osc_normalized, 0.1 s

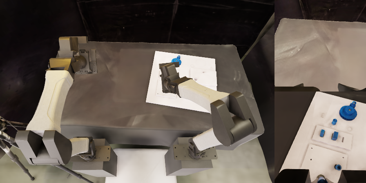R 321 -146 48, 65 -1 -76, 5 -100 7, 13. L 333 248 212, 72 0 -69, 0 -100 0, 73. Camera -145 14 821, 51 0 -86, -1 -100 -1

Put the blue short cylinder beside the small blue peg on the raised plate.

[0.003, 0.000, -0.006, -0.007, 0.004, 0.002, 1.00, 0.000, 0.000, 0.000, 0.000, 0.000, 0.000, -0.98]
